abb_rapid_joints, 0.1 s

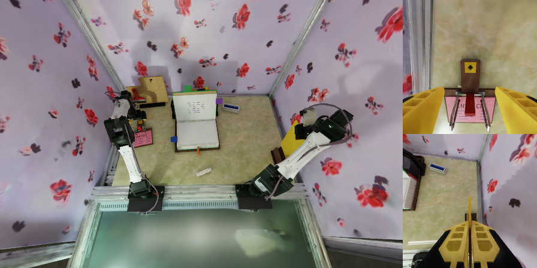R joints -53 73 94 -80 -27 -50, 219 -471 334, 63 -10 -77, 2 -99 14, 3. L joints 15 133 114 -62 0 2, 473 427 69, 16 4 -99, 23 -97 -1, 82. Camera -167 -2 963, 50 -1 -86, -2 -100 0
T_ROB_R: MoveAbsJ [-52.7,72.8,94.0,-80.1,-26.7,-49.6], vmax, fine, tool0;
T_ROB_R: g_MoveTo 2.7;
T_ROB_L: MoveAbsJ [14.7,132.7,114.3,-62.3,0.1,1.6], vmax, fine, tool0;
T_ROB_L: g_MoveTo 81.9;

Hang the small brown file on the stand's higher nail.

T_ROB_R: MoveAbsJ [-52.8,72.7,94.0,-80.3,-27.5,-49.4], vmax, fine, tool0;
T_ROB_R: g_MoveTo 0.0;
T_ROB_L: MoveAbsJ [14.7,133.3,112.3,-59.8,0.3,1.9], vmax, fine, tool0;
T_ROB_L: g_MoveTo 81.6;
